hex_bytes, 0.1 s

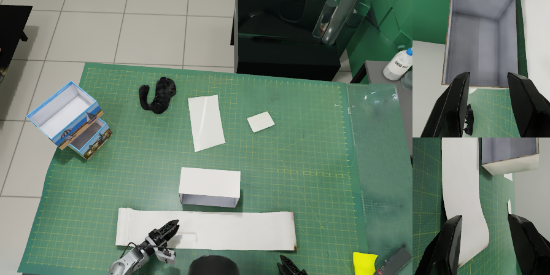R 260 1063 81, -53 36 77, 4 -90 44, 40. L -82 1058 195, 73 20 66, -2 96 -27, 35. Camera 1151, 1 90 44, 100 -2 0

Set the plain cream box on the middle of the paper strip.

7DA8147DD7EF7F37F77EA7EE7E082181D802814955
